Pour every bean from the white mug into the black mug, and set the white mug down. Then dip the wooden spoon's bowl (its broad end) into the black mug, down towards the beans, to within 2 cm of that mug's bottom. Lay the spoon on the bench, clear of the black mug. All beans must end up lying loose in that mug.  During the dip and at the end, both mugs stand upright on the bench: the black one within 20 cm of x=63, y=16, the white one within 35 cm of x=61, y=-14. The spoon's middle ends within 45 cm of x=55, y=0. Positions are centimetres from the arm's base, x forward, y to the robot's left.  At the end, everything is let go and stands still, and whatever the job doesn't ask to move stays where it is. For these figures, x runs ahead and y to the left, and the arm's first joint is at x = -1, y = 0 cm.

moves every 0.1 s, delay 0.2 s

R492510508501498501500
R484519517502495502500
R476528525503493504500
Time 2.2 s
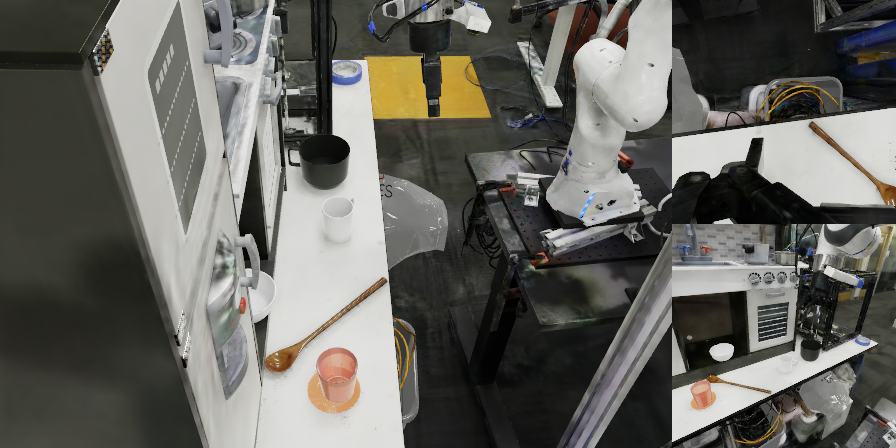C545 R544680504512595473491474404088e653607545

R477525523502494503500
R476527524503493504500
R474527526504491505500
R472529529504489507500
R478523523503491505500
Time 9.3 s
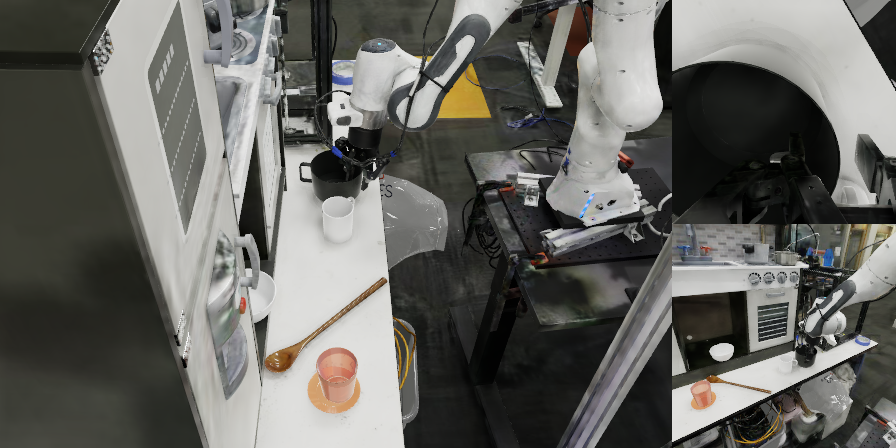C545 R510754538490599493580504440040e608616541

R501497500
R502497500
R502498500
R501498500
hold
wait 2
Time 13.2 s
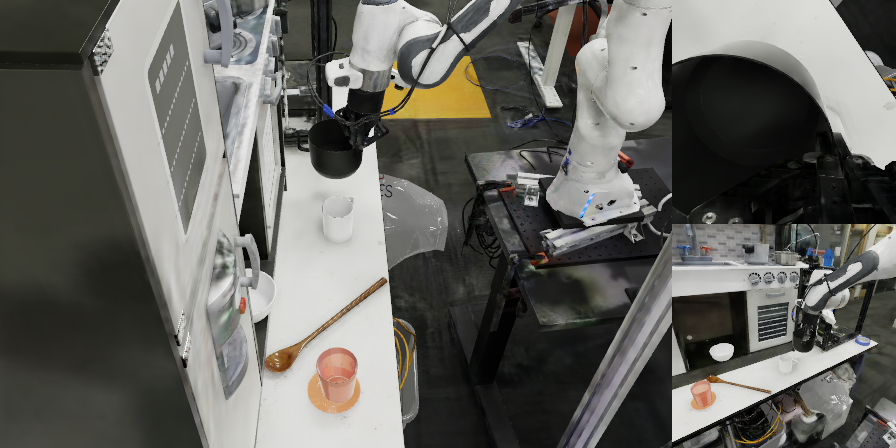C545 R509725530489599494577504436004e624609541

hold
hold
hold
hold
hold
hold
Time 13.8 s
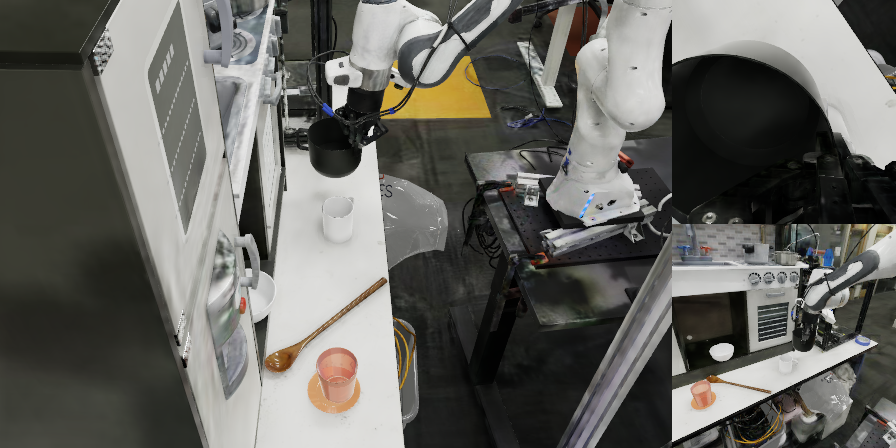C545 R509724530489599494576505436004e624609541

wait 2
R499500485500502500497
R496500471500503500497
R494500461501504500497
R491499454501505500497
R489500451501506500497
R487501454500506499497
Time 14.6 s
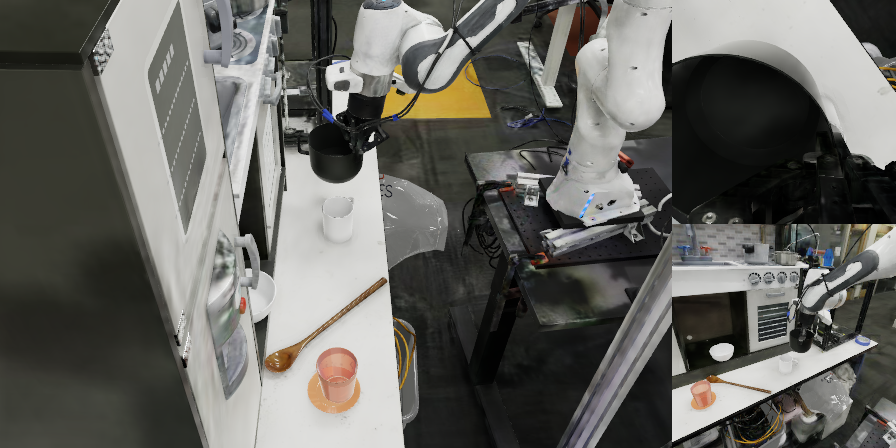C545 R509723521488599495574505433004e624609540

R486503454500506499497
R484504454500506499497
R484505455501506499497
R484505453501506499497
R484505451501506499497
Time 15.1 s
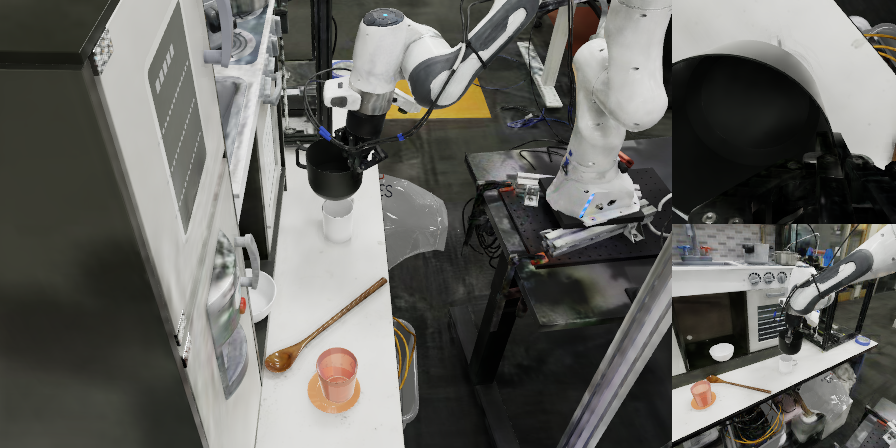C545 R507721504488599496569506428004e621610536

R484505453501505499497
R484506452501505499497
R483508451501506499497
R484509453500506499497
R484517454500506499497
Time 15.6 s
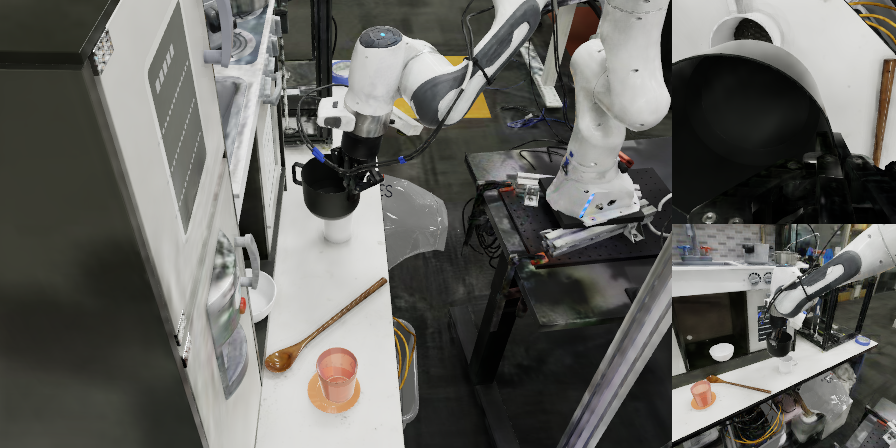C545 R505721487487599498564506423004e616613532

R484525455501505499497
R485529459501505499497
R486539467501504499497
R487547475501503499497
R487549481
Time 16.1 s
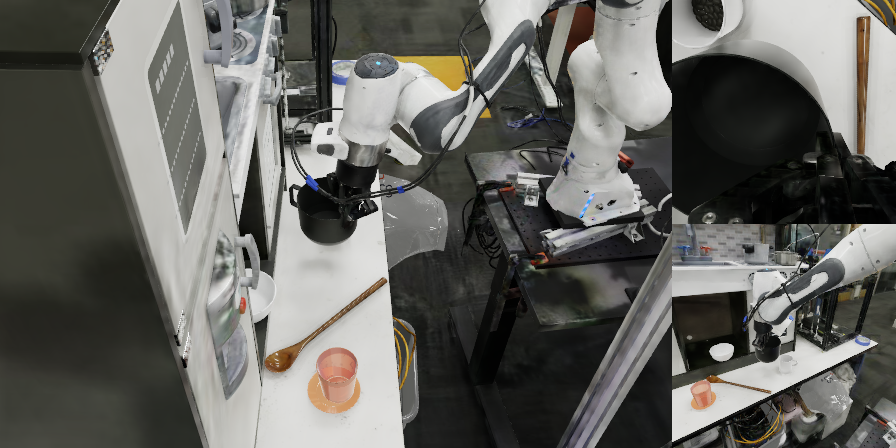C545 R503726472488599499559506419004e609617526

R487549486
R488546490
R489541492
R490535494
R490527495
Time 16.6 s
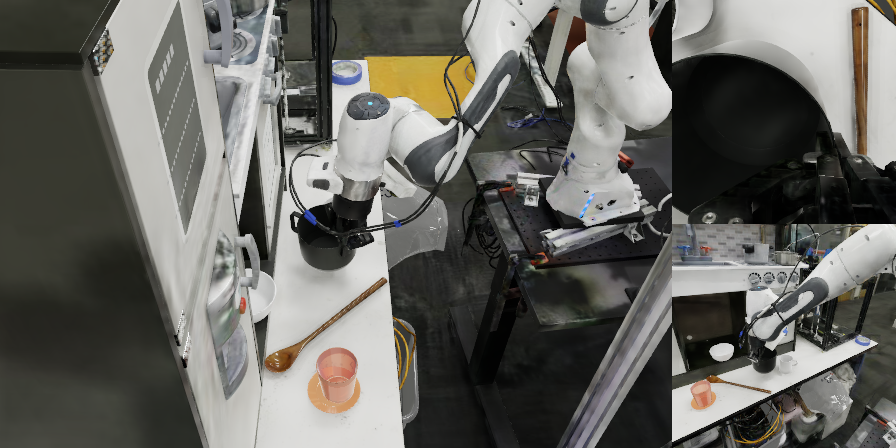C545 R502742469490599500558506419004e602623522

R491523495
R491520496
R492519496
R492519496
R492519496
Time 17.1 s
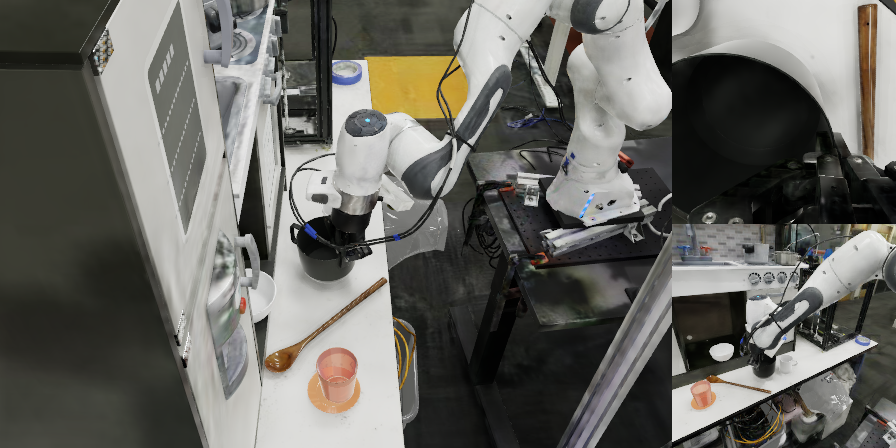C545 R501748469490600500558506419004e599625521

R493519497
R493518497
R493516497
R493513497
R493511497
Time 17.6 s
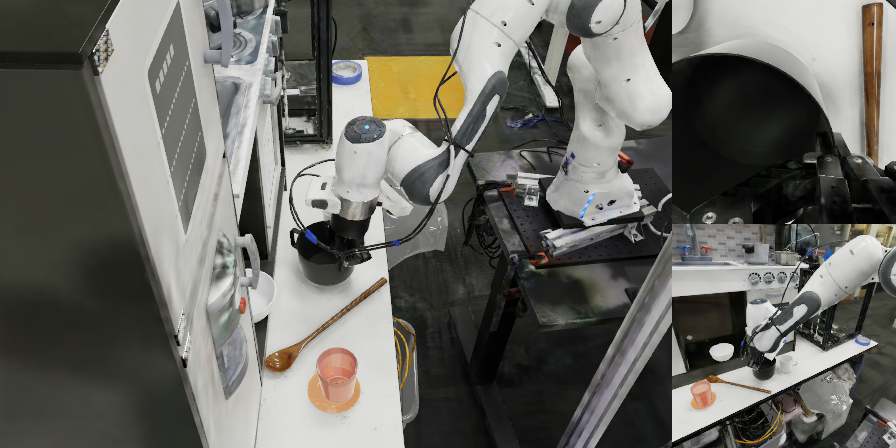C545 R501751469490600500558506418004e597627520

R493509496
R493509496
R495509497
R496507497
R497504498
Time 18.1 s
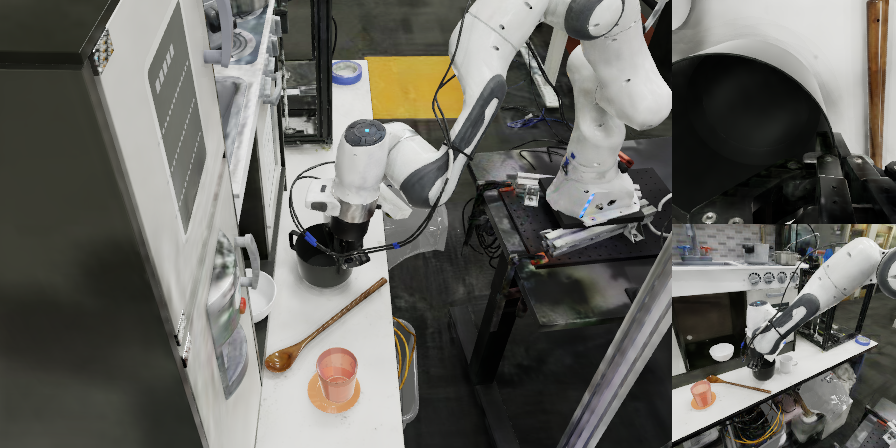C545 R500753469488599500558506418004e597627520

R498504499
R499504500
R499504500
R500504500
R500504500
R500504500
R501504500
R501504501
R501504501
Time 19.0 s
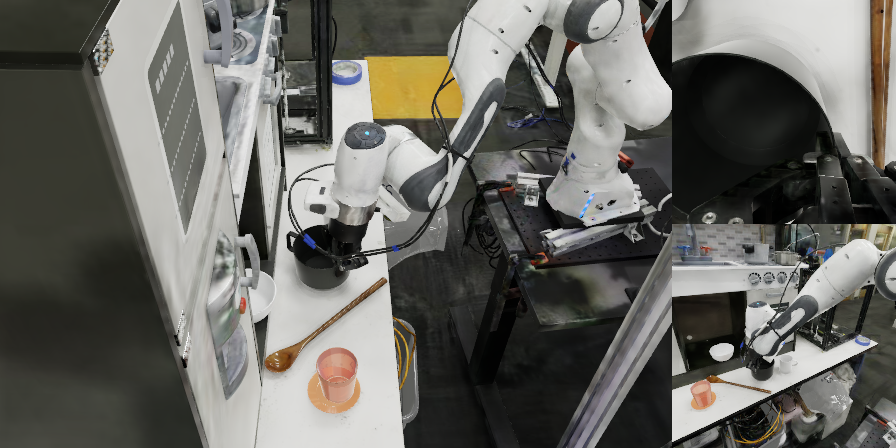C545 R499753468488599500558507418004e596628519

R501504501
R501504501500500500540
R501504501500500500540
R501503500500500500539
R500498500500500500529
R500492499500500500520
R499490499499500500510
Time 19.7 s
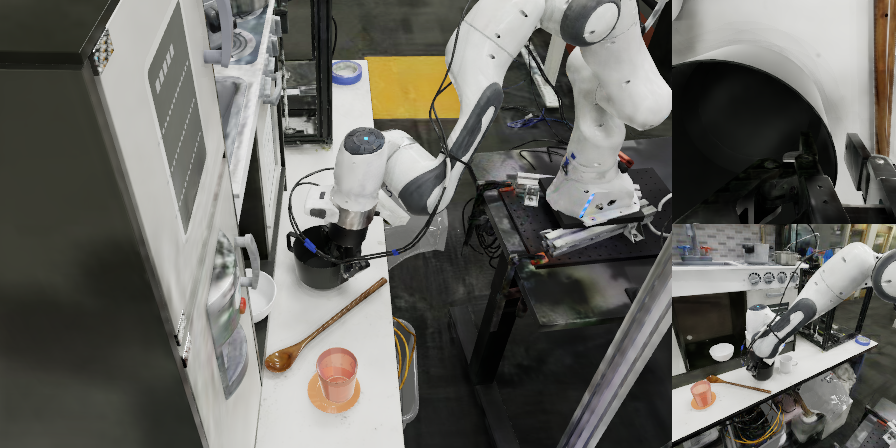C545 R500756469489599500558507418035e595629518

R501491500
R503493501
R505495502
R505496502
R506498502
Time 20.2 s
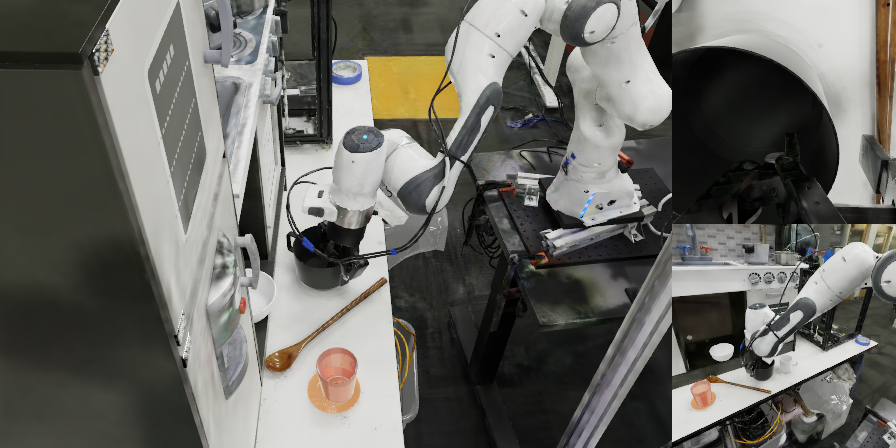C545 R498754468487599499557507418046e595629518

R506499502
R506500502
R505480507500500499540
R505458512500500500540
R505449527495497504540
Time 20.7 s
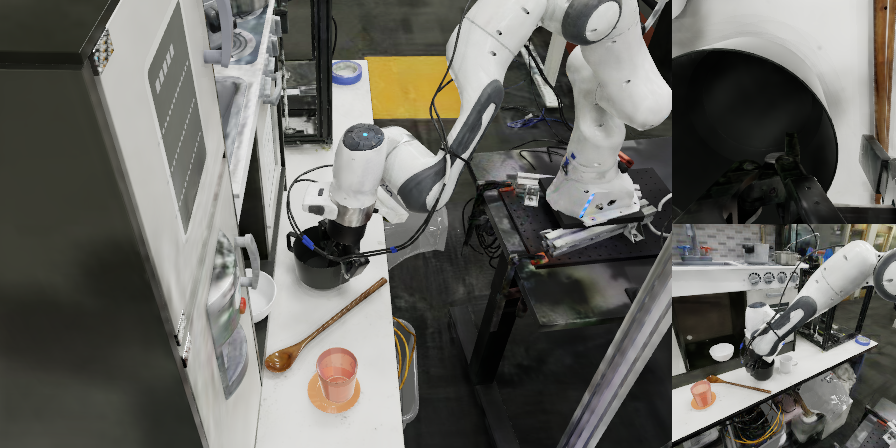C545 R499753469488599500557507418048e597627520

R507449540491493507530
R510465550487490510520
R510480554485488513511
R510492541489490511500
R510499539489490513500
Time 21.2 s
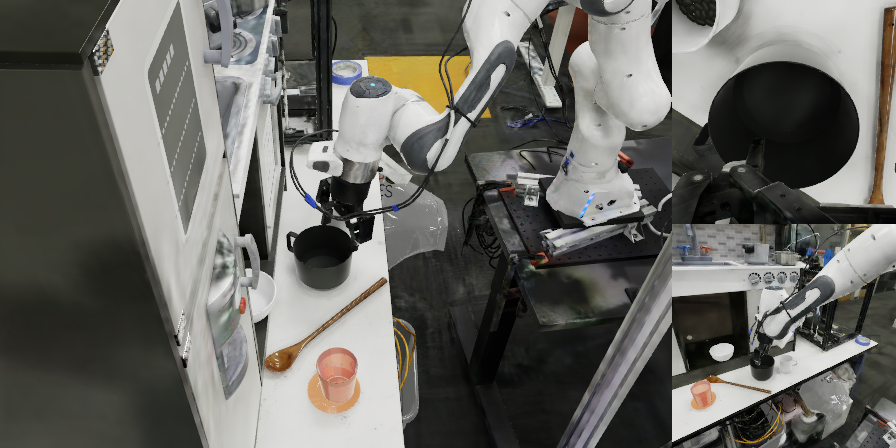C545 R499737481482598487562501421088e606619528

R507500534488490514500
R504500527491492512500
R501499523496494509500
R499498524495494510500
R498498518495494509500
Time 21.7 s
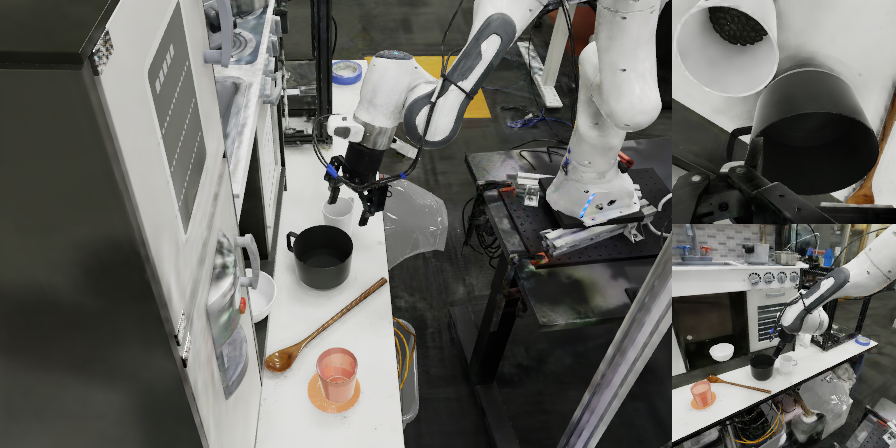C545 R503738494474592471569497428088e612614537

R498500526493494511500
R497500526495495510500
R496500523497496509500
R497501530495494510500
R498502534493493511500
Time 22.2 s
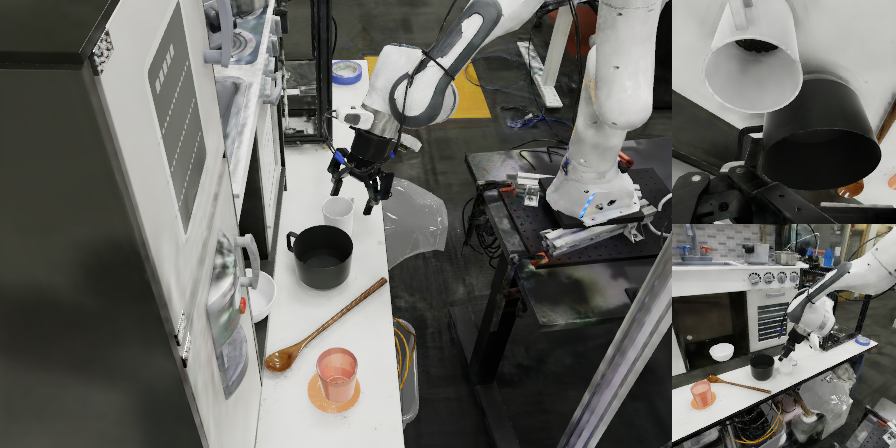C545 R504738501469586460574496433088e614613540

R500502536492492511500
R499502536493493510500
R499500531494494508500
R499500524495495507500
R499500519496496506500
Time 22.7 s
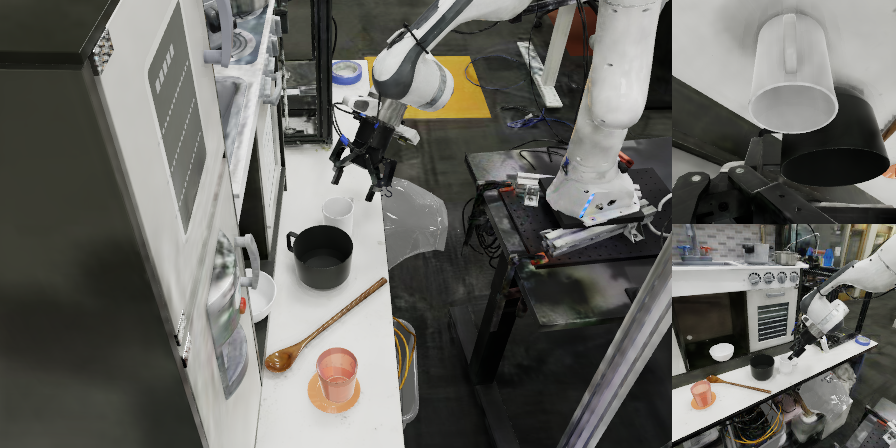C545 R505739513463578449579497439088e614613545

R499500517497497505500
R499500515498497504500
R499501514499497504500
R499501514499498504500
R499501514499498504500
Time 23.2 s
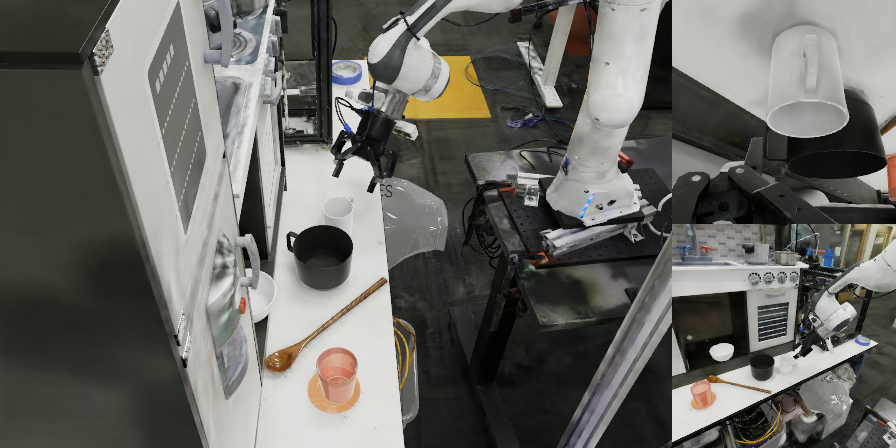C545 R505739517462573443582498442088e614613548

R499502514499498503500
R498502512
R497502509
R497502507
R497502505
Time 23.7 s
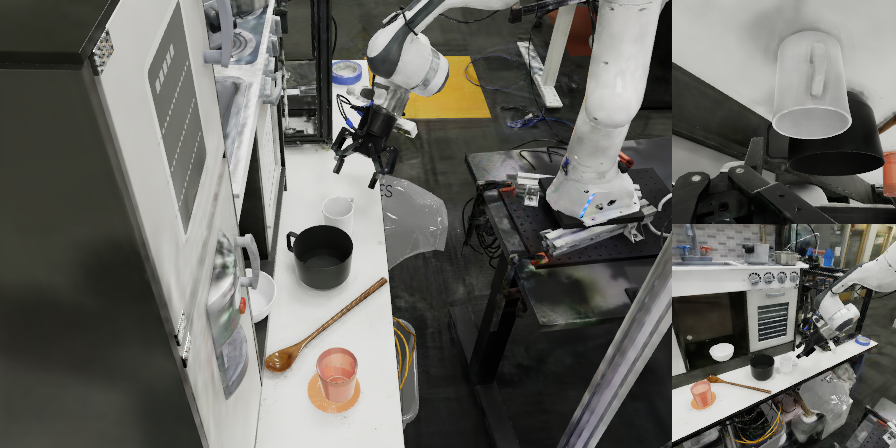C545 R506739520461571441583499444088e614613549

R497502506
R497502505
R498502504
R498501501
R498501500
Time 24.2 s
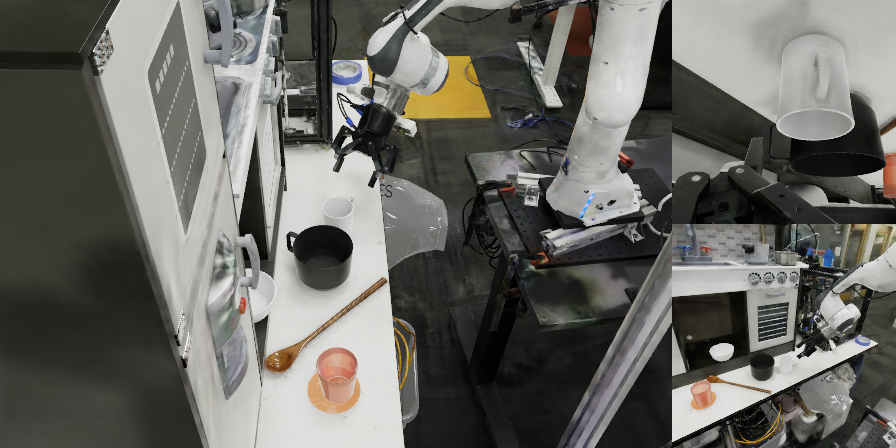C545 R506739522461571442583500444088e614613549

R498501499
R498501499
R498501499
R498501499
R498501499
R498500499
R497500499
R498500499
hold
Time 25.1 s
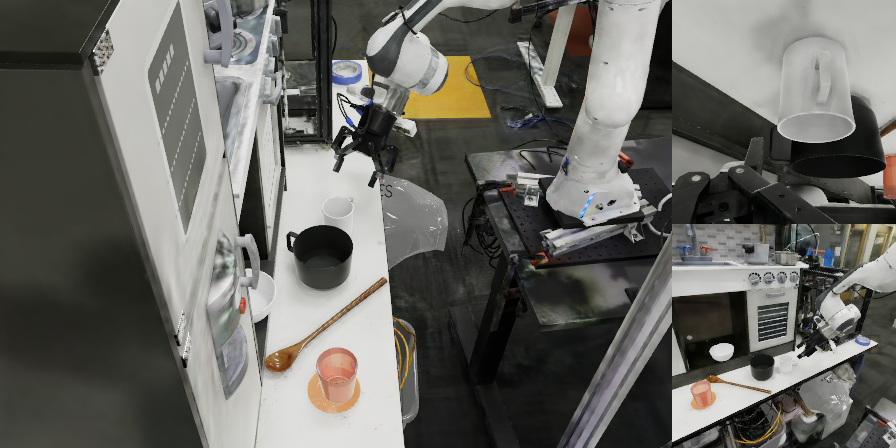C545 R506740522461571442583500444088e614613549

hold
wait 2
R495512493
R490524486
R490524487
R488528486
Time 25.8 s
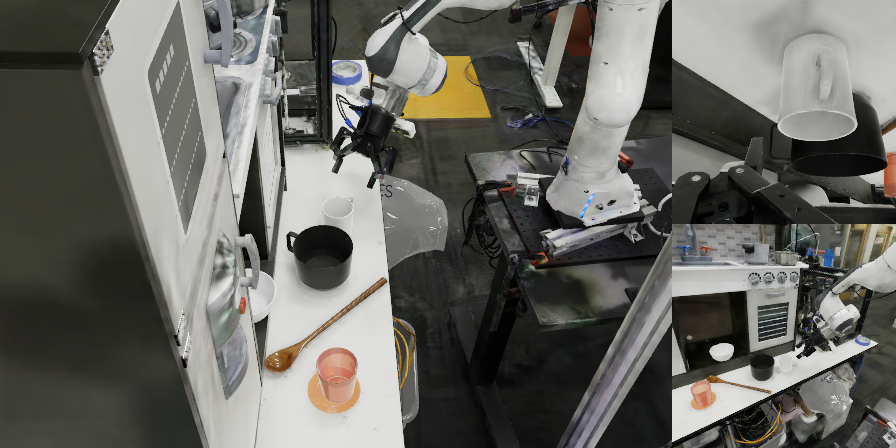C545 R505741520461570441583500444088e612614550

R487528487
R488521491
R488519491
R488517491
R489515491
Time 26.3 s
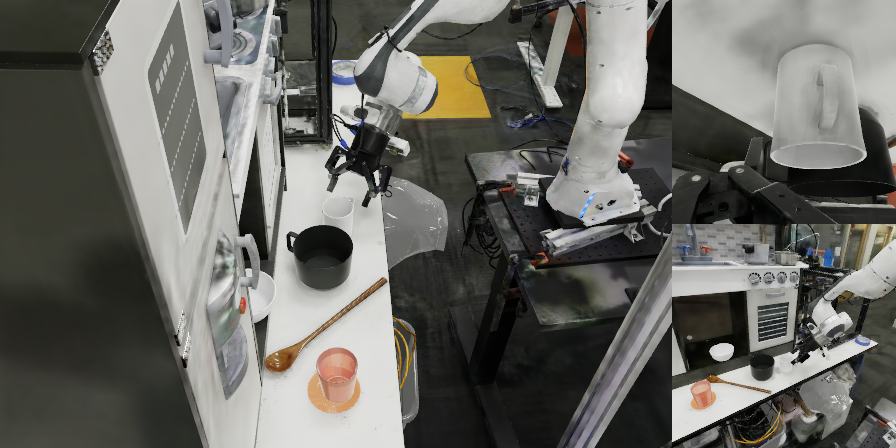C545 R502750515462570440583499445088e603619551

R492511493
R493509494
R493507495
R493507495
R494507495
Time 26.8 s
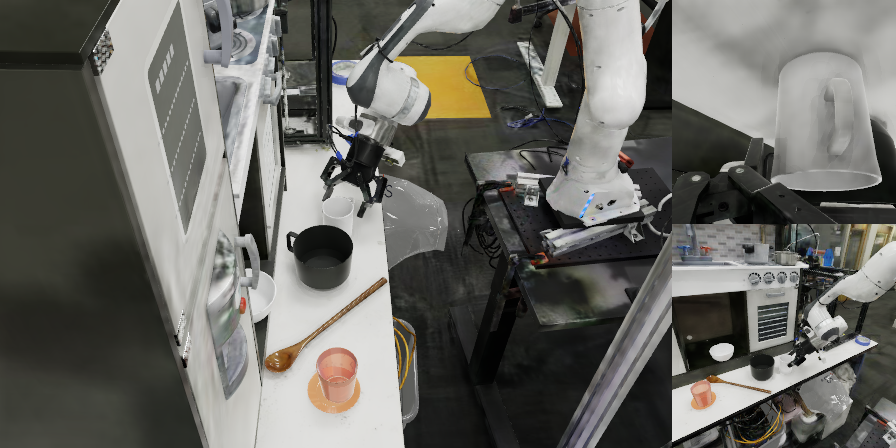C545 R499754512462570440583499445088e599622552

R494508495
R494508495
R495505496
R496503498
R497501499
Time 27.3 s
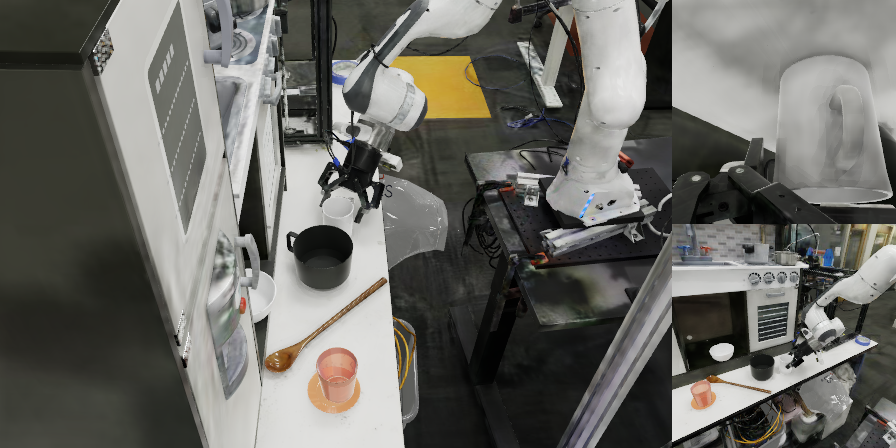C545 R498757510462570440583499445088e596624552

R498500500
R498499500
hold
hold
hold
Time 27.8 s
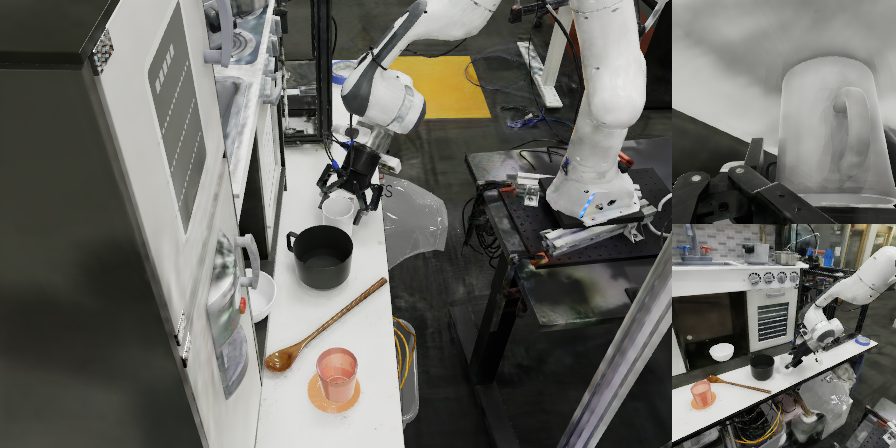C545 R497757510461571441583500445088e595624552

hold
hold
hold
hold
hold
